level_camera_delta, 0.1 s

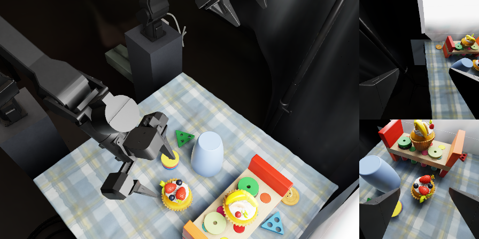R -37 564 261, 64 72 -27, -39 0 -92, 86. L 151 403 567, 52 64 -56, -73 1 -68, 86. Camera 673, 0 82 57, 100 0 0

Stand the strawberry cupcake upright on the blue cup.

R503506494499500500501 L500500500500500500500
